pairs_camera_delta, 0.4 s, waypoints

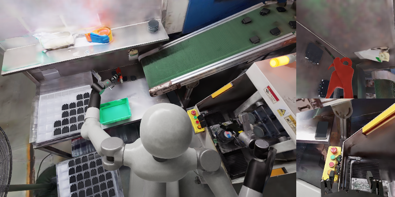R 500 153 1025, -25 -41 88, 95 -30 13, 69. L -247 -191 1369, 48 -47 74, 45 -59 -67, 21. Camera 1224, -1 -47 -88

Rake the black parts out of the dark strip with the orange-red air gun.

L: position x=+0 y=-2 z=-2 rotation rx=+0.4 ry=+0.2 rz=-0.1 grip=-21
